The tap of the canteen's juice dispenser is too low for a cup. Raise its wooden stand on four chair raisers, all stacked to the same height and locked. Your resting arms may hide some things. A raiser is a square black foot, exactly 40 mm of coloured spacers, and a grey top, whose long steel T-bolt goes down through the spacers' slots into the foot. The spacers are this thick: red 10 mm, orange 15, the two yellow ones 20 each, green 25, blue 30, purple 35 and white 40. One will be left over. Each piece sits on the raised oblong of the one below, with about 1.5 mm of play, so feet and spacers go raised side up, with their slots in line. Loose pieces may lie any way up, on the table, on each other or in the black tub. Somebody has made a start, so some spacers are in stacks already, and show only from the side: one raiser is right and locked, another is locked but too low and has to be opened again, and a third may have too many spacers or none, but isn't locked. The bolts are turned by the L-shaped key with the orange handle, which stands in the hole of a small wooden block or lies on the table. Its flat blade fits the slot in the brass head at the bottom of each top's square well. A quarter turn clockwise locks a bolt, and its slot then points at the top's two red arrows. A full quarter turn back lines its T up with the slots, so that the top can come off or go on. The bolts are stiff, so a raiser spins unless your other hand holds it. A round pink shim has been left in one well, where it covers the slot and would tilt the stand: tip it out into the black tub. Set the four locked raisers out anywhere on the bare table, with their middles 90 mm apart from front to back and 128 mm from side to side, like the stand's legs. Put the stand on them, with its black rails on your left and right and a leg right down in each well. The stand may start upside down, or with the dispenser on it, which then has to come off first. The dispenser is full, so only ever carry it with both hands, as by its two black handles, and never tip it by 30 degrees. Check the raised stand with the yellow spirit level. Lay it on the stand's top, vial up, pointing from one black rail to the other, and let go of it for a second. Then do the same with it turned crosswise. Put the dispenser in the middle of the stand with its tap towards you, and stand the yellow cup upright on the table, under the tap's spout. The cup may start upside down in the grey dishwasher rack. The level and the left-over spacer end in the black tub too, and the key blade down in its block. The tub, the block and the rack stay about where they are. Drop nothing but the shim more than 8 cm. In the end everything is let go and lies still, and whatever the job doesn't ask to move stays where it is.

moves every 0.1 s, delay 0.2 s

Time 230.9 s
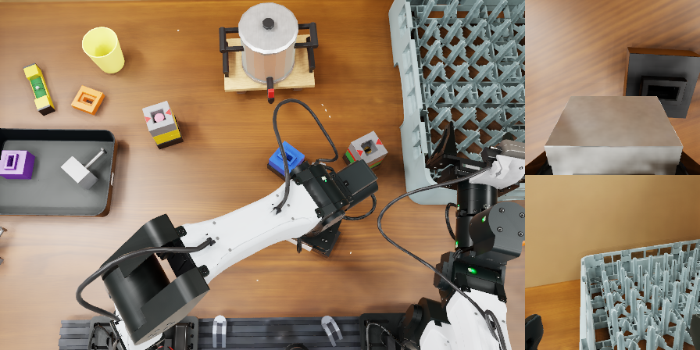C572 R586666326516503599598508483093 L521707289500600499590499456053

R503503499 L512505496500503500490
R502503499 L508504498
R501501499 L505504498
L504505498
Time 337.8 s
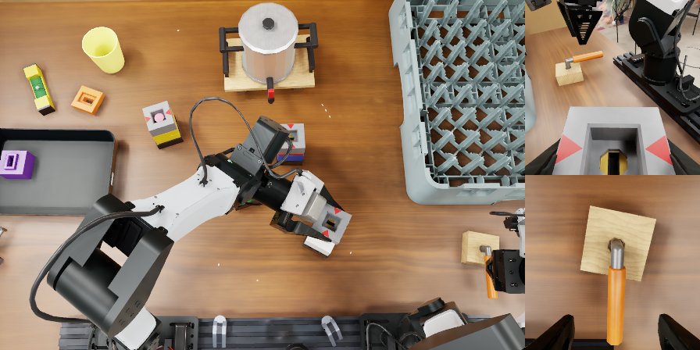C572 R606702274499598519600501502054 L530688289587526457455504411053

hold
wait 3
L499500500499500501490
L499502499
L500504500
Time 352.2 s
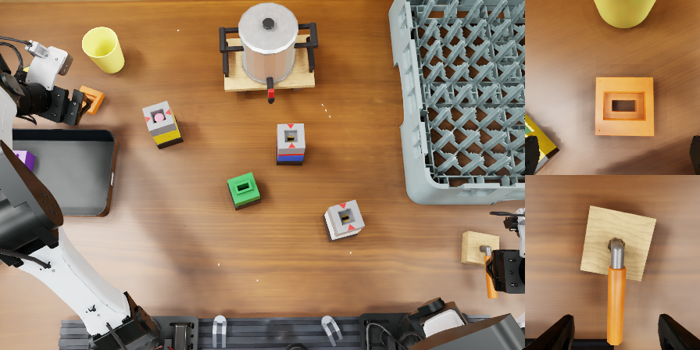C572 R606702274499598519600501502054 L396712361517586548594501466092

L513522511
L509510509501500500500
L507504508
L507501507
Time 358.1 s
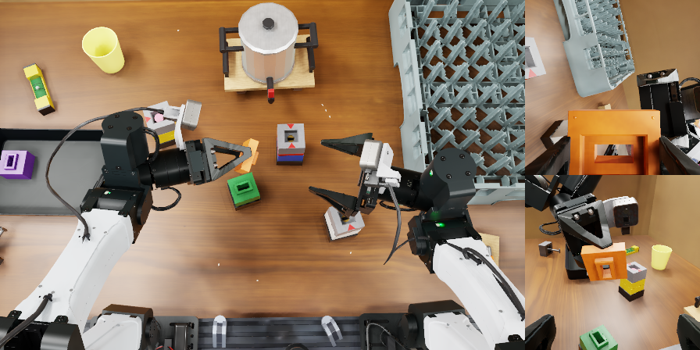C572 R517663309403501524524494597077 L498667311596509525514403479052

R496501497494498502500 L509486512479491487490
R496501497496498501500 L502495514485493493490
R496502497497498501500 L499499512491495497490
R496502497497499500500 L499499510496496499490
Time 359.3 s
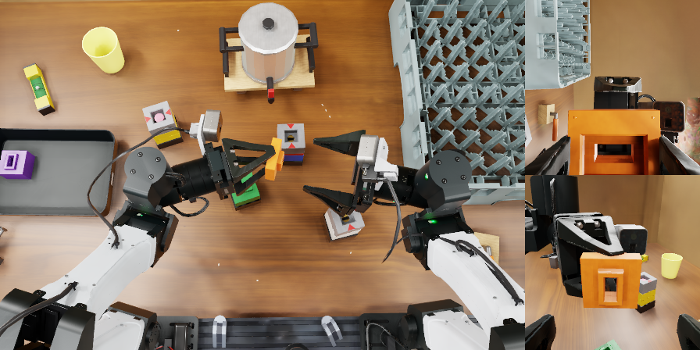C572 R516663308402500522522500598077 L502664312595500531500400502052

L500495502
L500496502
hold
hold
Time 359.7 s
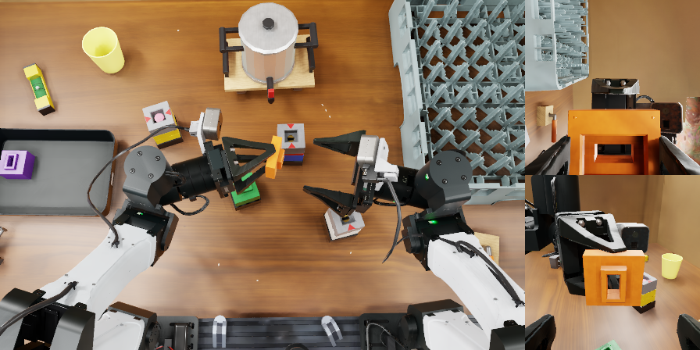C572 R516663308402500522522500598077 L503663312595500531499400500052

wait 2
R487501501500499501500
R475502502499498501500
R470503507
R472501514497503501500
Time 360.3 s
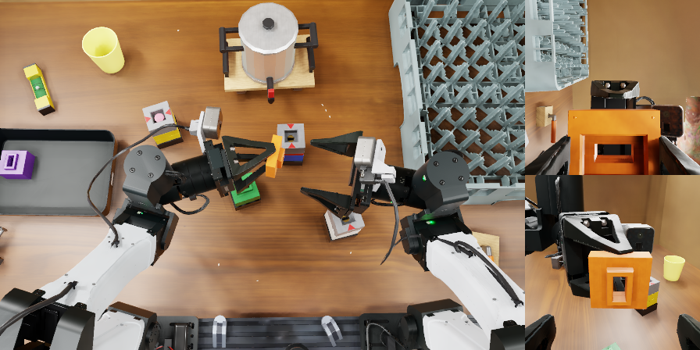C572 R512663306402500518518499598077 L503663312595499531499400500052

R478494518501505501500
R483491519502506501500
R489491518502506501500
R492491515502505501500
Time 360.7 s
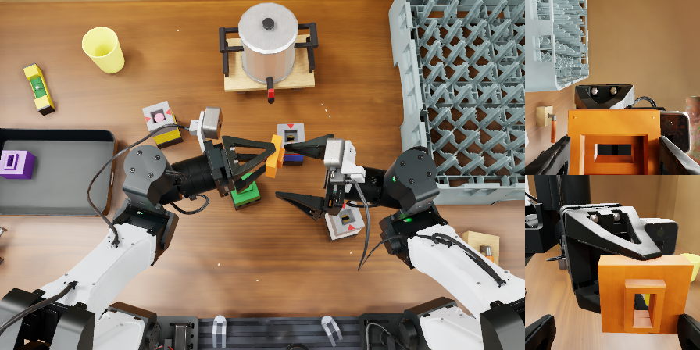C572 R504665307402501518518503598077 L502663313595499532499400500052

R494492512502503501500 L502501496
R496492510502502501500 L503501495500503500490
R496492509502501501500 L503501494500503500490
R496492508 L503501494500503500490
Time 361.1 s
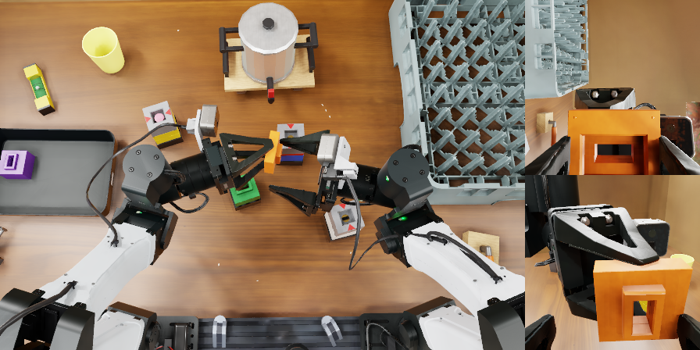C572 R502665309402501522522503598077 L502663314594499534499400500052

R496492508 L502501494500503500490
R497493506 L503501493499504500490
R498494504 L504502492499505500490
R501498502
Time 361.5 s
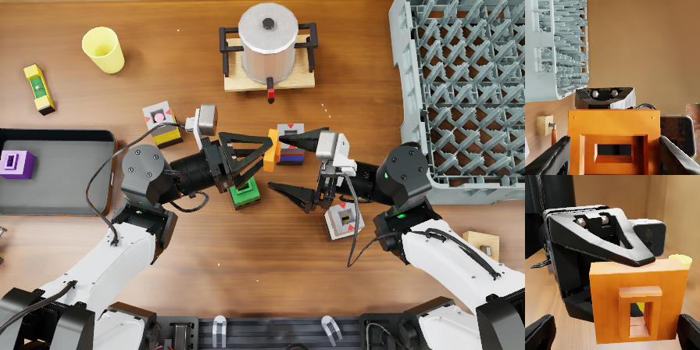C572 R501663311402501522522502598077 L503662313595499531499400499052

R501502500 L497502506499496500490
R501502500 L496502507499495500490
R501502500 L496502507499495500490
R501502500 L497502506499496500490
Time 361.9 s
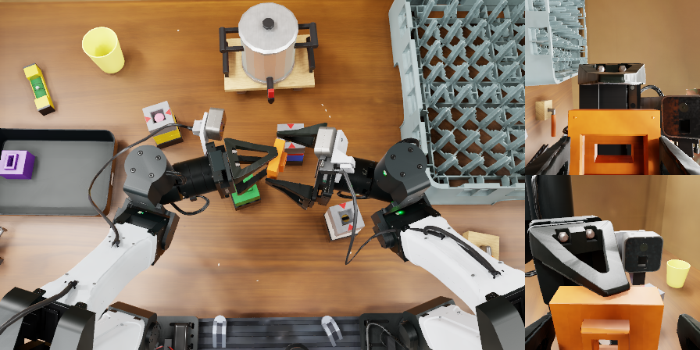C572 R501663311402500522522501598077 L503662311596499527499400499052

R501502500 L497502505499496500490
R501502500 L498502504
R501502500 L498502502
L499502500
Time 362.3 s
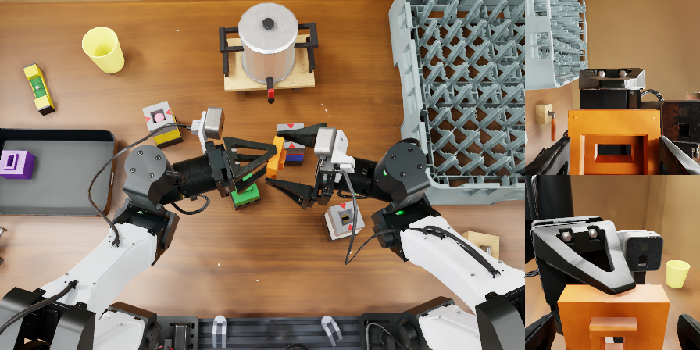C572 R501663311402500522522501598077 L503662312595499530499400499052

hold
L500502499
R501501500500500500464
R501501500500500500464
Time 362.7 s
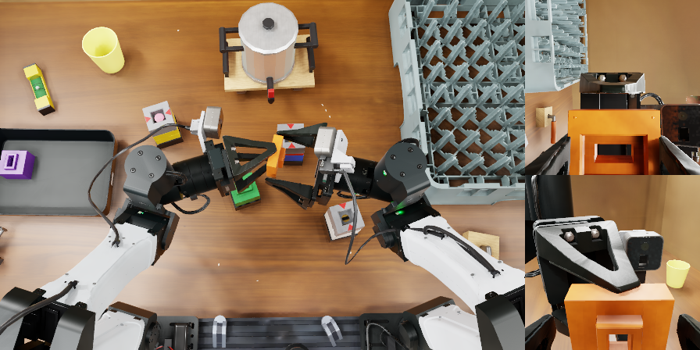C572 R501663311402500522522501598077 L503663312595499531499400499052

R501502499499500500483
R501501499500500500491
R500502499500500500491
R500502498500500500491
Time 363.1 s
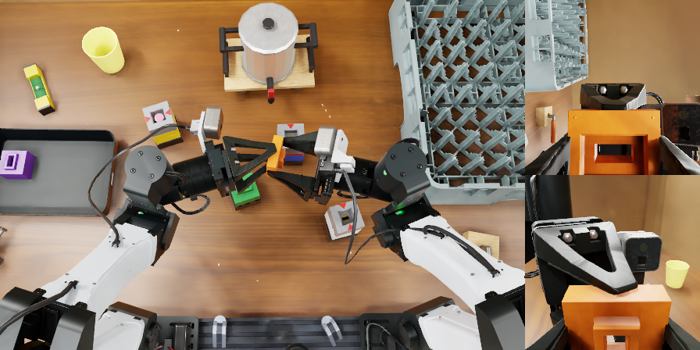C572 R501663311403500522522501597052 L503663312595499531499400500052

R501502499
R501501499
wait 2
L500499500500500500521
L500499500500500500521
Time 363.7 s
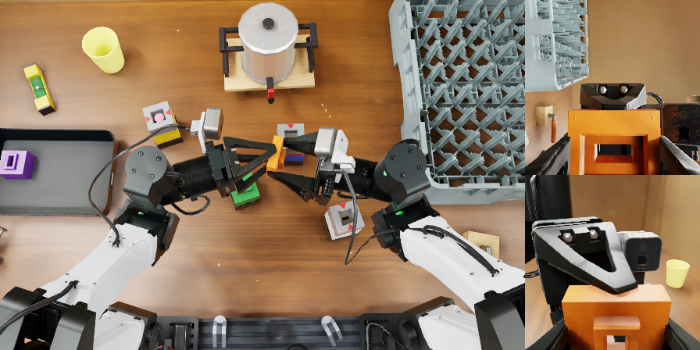C572 R501663311403500522522501597052 L503663312595499531499400500052

L500499500500500500514
R500497500
R500498500
R500498500
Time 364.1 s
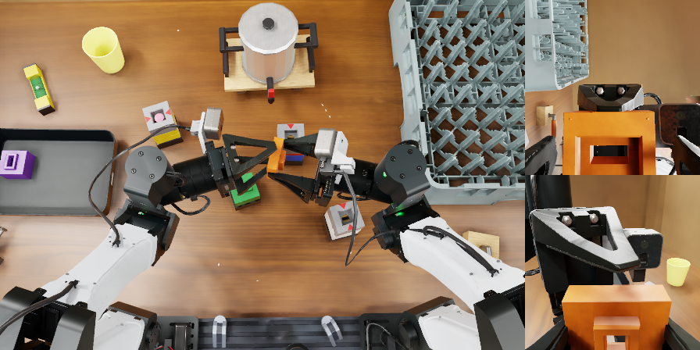C572 R501664311403500522522501597052 L503663312595499531499400500072

R500498501 L485499497500499500500
R500498500 L471498494501498500500
R500498500 L465498489
R500498500 L469498485
R500498500 L480500484500506501500
R500498500 L488502485499507501500
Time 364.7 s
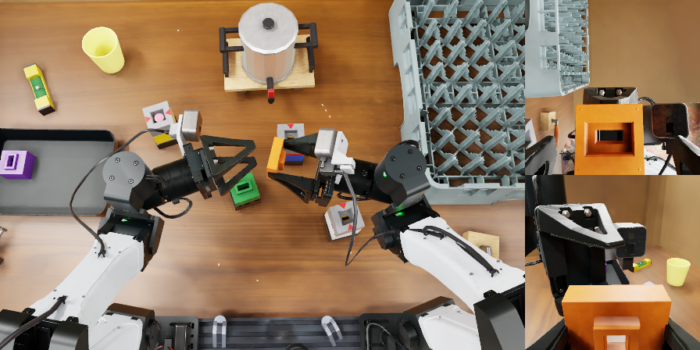C572 R501664311403500522522501597052 L491663311593499536499400500072

R500498500 L496500487501507501500
R500498500 L499499491502505500500
L500499493502503500500
L499499495502502500500
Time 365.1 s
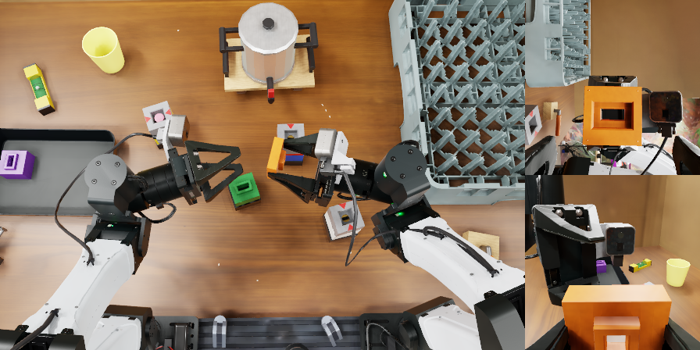C572 R501663311403500522522501597052 L490663309595500532499400502072

L499500496
L499499497
L499499497
L500499498
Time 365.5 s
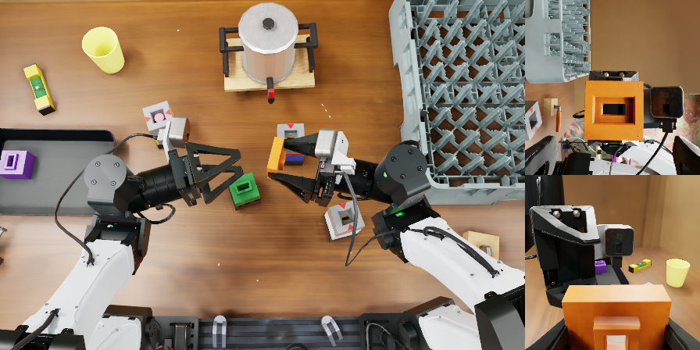C572 R501663311403500522522501597052 L490663308595500531499400502072

hold
hold
hold
R495494503503498495490 L477503508500491501500
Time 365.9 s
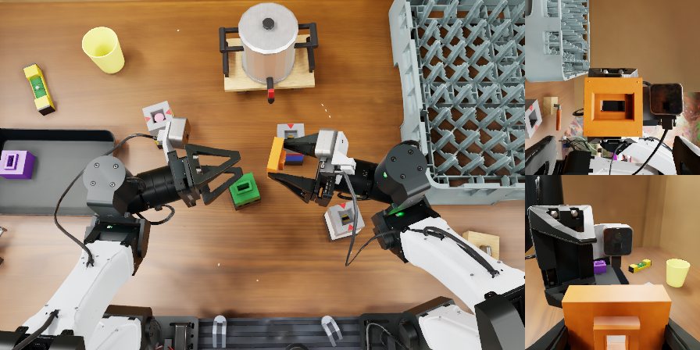C572 R501663311403500522522501597052 L490663308595499530499400501072

R490489505507495489490 L455506516500482501500
R486494507511492481490 L436509522499475500500
R482503506514490476490 L430512524498474500500
R481516502515487472490 L430511525498474499500
R480523504515487471490 L431511525498475499500
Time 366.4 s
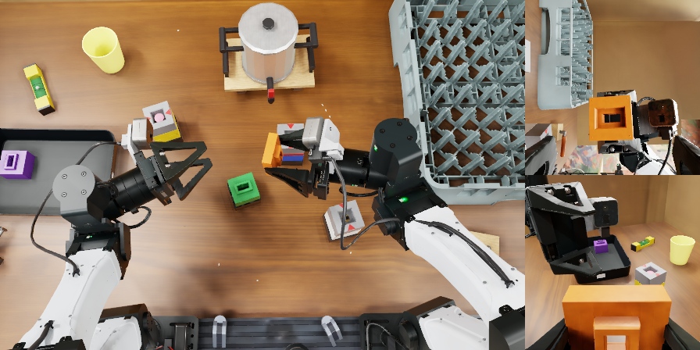C572 R498668312405526515517504598052 L467665315581500558500400500072

R481530506515487470490 L441511522497479499500
R482532507514487470490 L449509519497481498500
R484532508512487469490 L464502515500486500500
R484532508511488469490 L473499513501489500500
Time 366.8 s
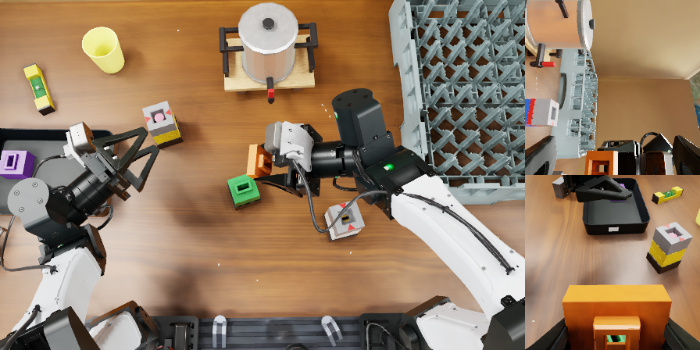C572 R494677311418556504503496600052 L448668320566500575499400501072

R485533508510488469490 L483497510501493500500
R486534507509489468490 L489498509500495500500
R487536508508489468490 L493498508499497499500
R488536508507490467490 L493498508
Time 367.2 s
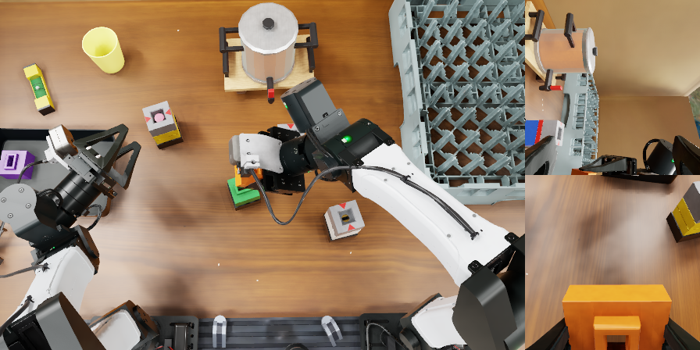C572 R490685311438579499489492599052 L444668321561499579500400499072

R490536508506490467490 L494498507
R492536507506491467490 L494498507
R495532507506492470490 L494496507
R498528506505493473490 L496497505
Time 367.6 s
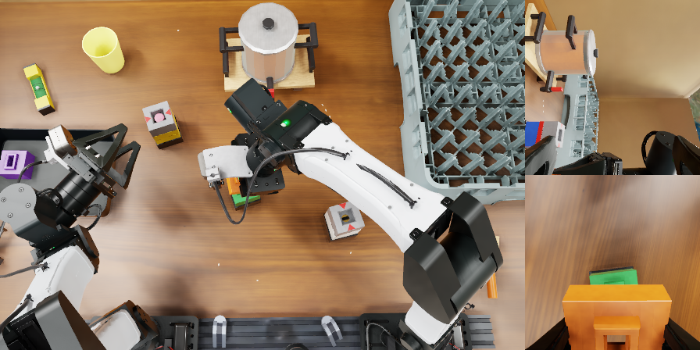C572 R487695311470595497475495597052 L443668322561500579500400499072

R504520504504496478490 L498499503
R508515502503497482490
R505510501502499489490
R500508501501499494490
